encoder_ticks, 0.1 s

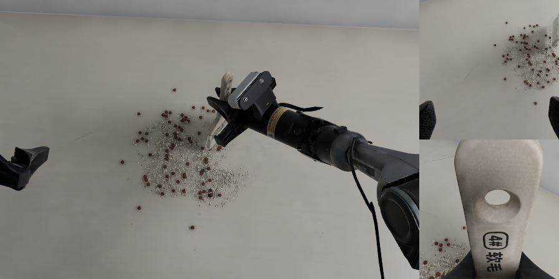R joints 23 114 -57 -51 -40 31, 417 -5 154, 54 77 -34, 82 -57 1, 19. L joints 20 56 -54 -28 66 46, 236 286 304, 62 -24 -74, -37 -93 0, 98. Camera -9 -11 835, 44 2 -90, 5 -100 0
2310,3347,1399,1473,1592,2395,19,2275,2684,1431,1729,2799,2570,98

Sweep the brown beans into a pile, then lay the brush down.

2380,3373,1313,1498,1662,2417,0,2275,2684,1431,1729,2799,2570,99
